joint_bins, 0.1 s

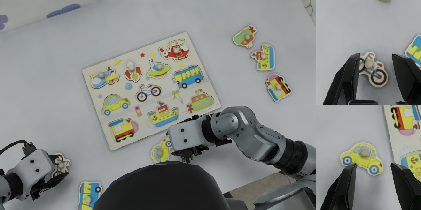R joints -14 -45 22 -44 0 45 61, 167 -54 59, 7 68 -73, 100 -9 1, 39. L joints 1 60 12 -13 -8 18 -77, 199 208 51, 16 -60 -79, -96 -26 1, 39. Camera 107 3 712, 23 -8 -97, -32 -95 0

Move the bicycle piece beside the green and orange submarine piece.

126 130 131 128 127 129 127 124 128 130 127 130 125 126 130 122
